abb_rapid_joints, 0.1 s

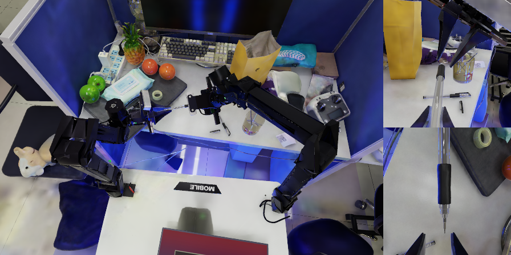R joints 43 96 82 -41 -8 -70, 312 8 178, 30 48 -82, 83 29 47, 21. L joints -2 83 18 66 69 1, 275 136 177, 33 -94 0, -94 -33 2, 8. Camera -176 14 894, 47 3 -88, 9 -100 1
T_ROB_R: MoveAbsJ [43.1,95.8,82.3,-41.3,-7.8,-69.8], vmax, fine, tool0;
T_ROB_R: g_MoveTo 21.2;
T_ROB_L: MoveAbsJ [-1.7,83.5,17.7,66.3,69.1,0.7], vmax, fine, tool0;
T_ROB_L: g_MoveTo 8.5;

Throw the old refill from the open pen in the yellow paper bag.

T_ROB_R: MoveAbsJ [44.3,96.4,83.3,-40.6,-6.6,-68.6], vmax, fine, tool0;
T_ROB_R: g_MoveTo 21.8;
T_ROB_L: g_MoveTo 0.0;
